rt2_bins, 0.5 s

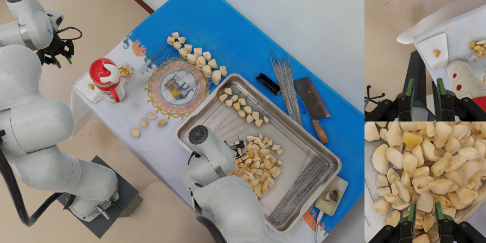R 384 -30 50, 13 -35 -93, -62 -76 20, 35. L 268 690 197, -8 -16 -98, 89 -46 0, 41. Camera 133 -17 1363, 20 17 -97, 64 -77 0

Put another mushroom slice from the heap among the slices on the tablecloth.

0 128 126 123 128 127 128 155 128 128 128 128 128 128 140
